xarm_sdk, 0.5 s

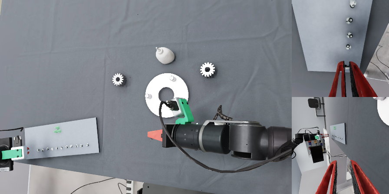R 249 0 135, 0 93 -37, 0 -37 -93, 20. L 157 525 55, 0 -1 -100, -99 -16 0, 8. Camera 298 -197 703, 8 36 -93, 3 -93 -36
right.set_servo_cartesian([249.4, -0.4, 134.8, -111.9, -0.3, -0.1])
right.set_gripper_position(175)
left.set_servo_cartesian([156.9, 524.7, 54.9, 179.9, -0.5, -80.8])
left.set_gripper_position(70)

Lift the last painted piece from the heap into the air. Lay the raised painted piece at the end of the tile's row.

right.set_servo_cartesian([249.3, -0.4, 134.8, -111.9, -0.3, -0.1])
right.set_gripper_position(178)
left.set_servo_cartesian([151.7, 527.1, 42.6, 179.9, 0.5, -80.6])
left.set_gripper_position(0)
